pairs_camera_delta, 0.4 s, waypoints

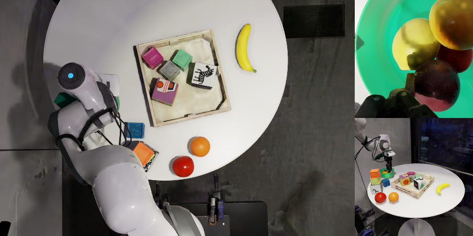R -256 -76 1135, 0 8 100, -76 -65 5, 67. Camera 1200, 0 -8 -100

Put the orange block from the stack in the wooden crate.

position x=+28 y=+32 z=-97 rotation rx=-0.1 ry=+0.0 rz=-0.4 grip=+2
